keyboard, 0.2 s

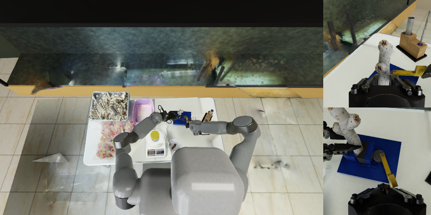R 220 1382 474, -6 93 37, 99 1 13, 0. L 146 1347 557, 73 57 38, 46 0 -89, 26. Camera 1448, -1 91 42, 100 1 0

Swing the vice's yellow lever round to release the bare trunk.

R> d10 w5 L> a1 x26
